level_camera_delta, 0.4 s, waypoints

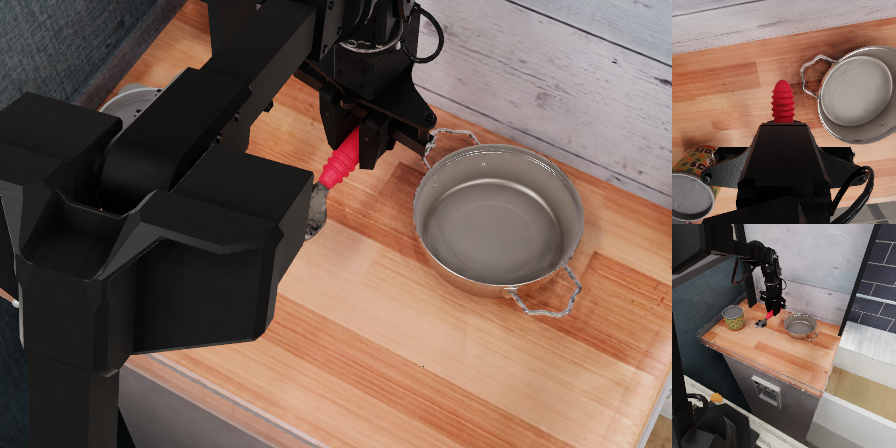R 16 560 417, 0 100 -2, 78 -1 -62, 18. Camera 624, 0 85 53, 100 0 0

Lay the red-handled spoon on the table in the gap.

R500530512501507500482
